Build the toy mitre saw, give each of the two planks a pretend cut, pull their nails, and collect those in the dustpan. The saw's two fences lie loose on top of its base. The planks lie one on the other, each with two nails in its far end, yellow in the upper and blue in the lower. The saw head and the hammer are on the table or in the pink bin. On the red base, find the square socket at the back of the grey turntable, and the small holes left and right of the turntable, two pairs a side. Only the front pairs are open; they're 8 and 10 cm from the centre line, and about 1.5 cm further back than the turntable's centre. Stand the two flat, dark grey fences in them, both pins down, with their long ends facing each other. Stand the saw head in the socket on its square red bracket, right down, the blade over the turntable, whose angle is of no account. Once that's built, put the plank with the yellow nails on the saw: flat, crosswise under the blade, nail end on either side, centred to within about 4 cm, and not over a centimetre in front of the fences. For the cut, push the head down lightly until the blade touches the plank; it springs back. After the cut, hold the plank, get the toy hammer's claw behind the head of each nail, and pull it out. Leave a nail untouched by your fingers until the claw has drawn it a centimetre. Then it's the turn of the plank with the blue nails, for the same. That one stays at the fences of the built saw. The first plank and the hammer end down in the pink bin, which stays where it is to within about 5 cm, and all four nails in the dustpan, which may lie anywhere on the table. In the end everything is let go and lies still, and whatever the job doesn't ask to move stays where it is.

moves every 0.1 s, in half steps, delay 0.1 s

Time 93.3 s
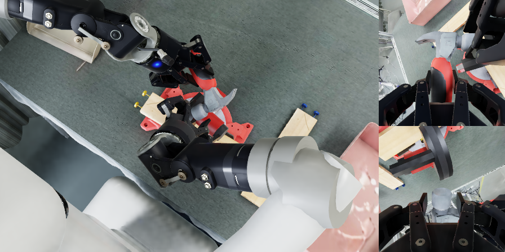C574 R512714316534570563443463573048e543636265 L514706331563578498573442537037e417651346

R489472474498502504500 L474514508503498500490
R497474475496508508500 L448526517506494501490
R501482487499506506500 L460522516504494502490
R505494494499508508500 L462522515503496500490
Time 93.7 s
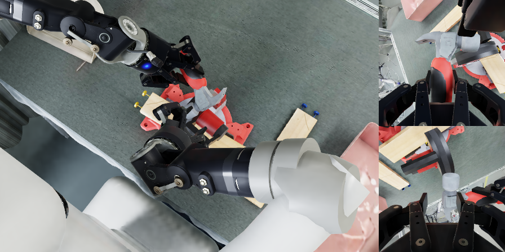C574 R511709311534572560446463575048e543632263 L508709333562578501572442537037e412652347

R511500492495514513500e507486485 L449528519506494501490e457498501
R515500494495516513500e508486484 L437536522505492504490e450498501
R520500498495516513507 L442536521505494504490
R520504498493518515507 L443542520504492502490
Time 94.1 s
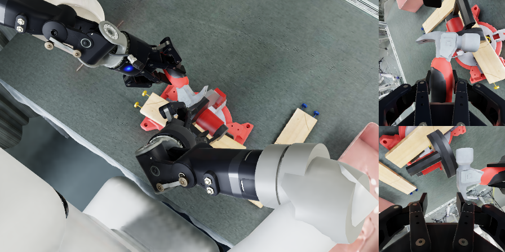C574 R512709309532577555456461581049e545630260 L498715336561579506571441538037e404653347

R522504499493518515500 L444546518504492502490
R513504501495510511500 L464530511
R513508498495512511500 L466532511503496500490
R515516497493516515500 L457544516506494501490
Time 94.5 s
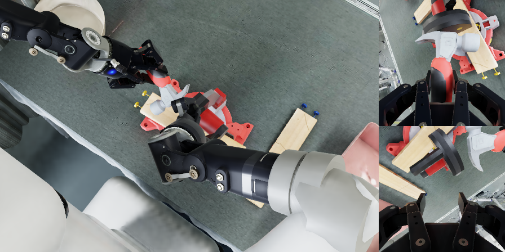C574 R516710309530582548468462587054e548631257 L489722340560579511570441539037e396656347

R519518499494518516500 L447556515502492503490
R513512498495512511500 L465536510
R513516498495512511508 L464536508501496502490
R518526497493516515508 L456544514504496502490
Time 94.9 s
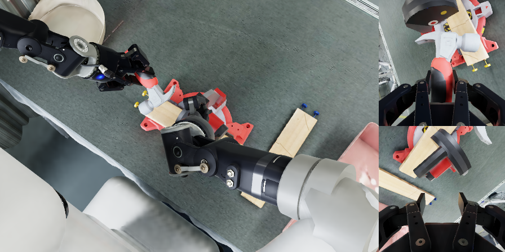C574 R518713309527587541480463591056e551633255 L481731342559579516569440540037e390660346

R521530495493518517505 L447556515502494503490
R514522495495512511500 L465536510
R514524495492512510505 L462536512502494503490
R517530496492516516505 L454542518506494501490
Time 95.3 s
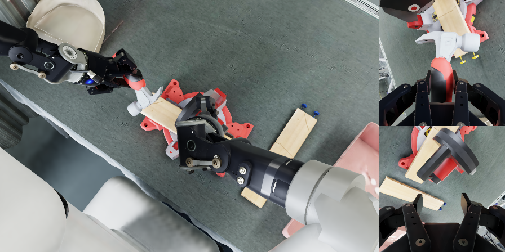C574 R521718308522591535493466594062e554636253 L473739345558579519569440541037e385664344

R522534497492518516500 L442552519505494504490e462526485
R515524497495512511500 L462536512502494503490e475520488
R514526495495512511505 L462532512501494502490
R518534495493516515505 L454538518506494501490
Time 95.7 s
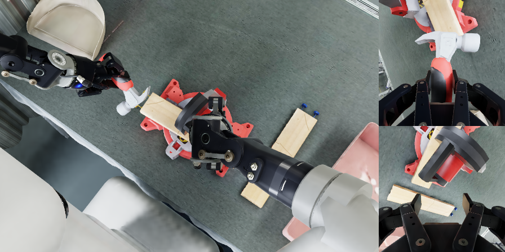C574 R524723308517594529505470595067e556640252 L464747348556579523568439541037e379667342

R523538494490520517500 L439548518505492504490
R524552493489522520500 L443546516504494502490
R527564493489526522500 L444544518504494502490
R519546492492518516500 L465528510
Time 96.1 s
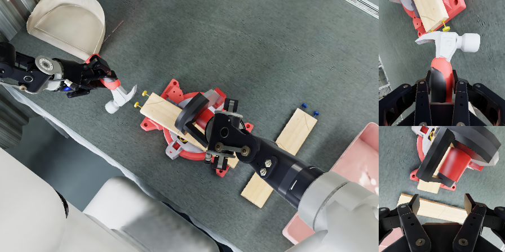C574 R528732307507597521522477595070e558646250 L454755351555578529567438541037e375670340

R518546495492514513500 L487512502
R521560495491518519500
R519560492492518516500
R519554492492516513500
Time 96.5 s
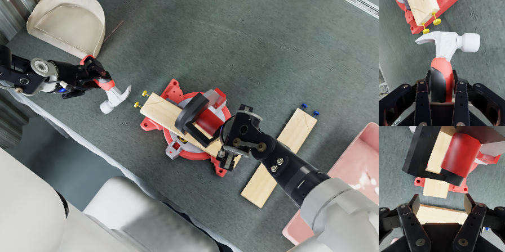C574 R531743306498599516536486592070e559654250 L451758352554579530567439542037e373670339

R515552494492516513500
R513548494494514512500
R508538494494510509500
R507524495496506505500
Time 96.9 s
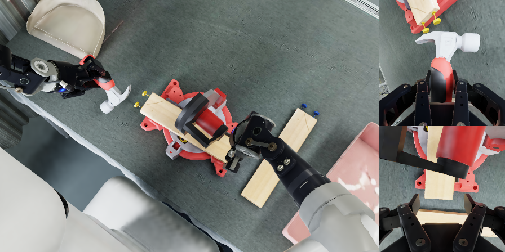C574 R534752306491599512546494588070e559660249 L451758352554579530567438542037e373670339

R503520498496504505500
R505520497496504505500
R502520496496504505500
R502516496498504504500e496500508
